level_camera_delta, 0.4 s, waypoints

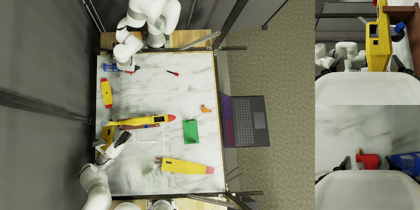R -185 1258 450, 0 100 1, -99 0 14, 72. L -158 1142 44, 63 0 78, 0 100 0, 84. Camera 1284, 0 98 17, 100 0 0

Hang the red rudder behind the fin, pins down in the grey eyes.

R500516500500500500501 L500500500500500500501
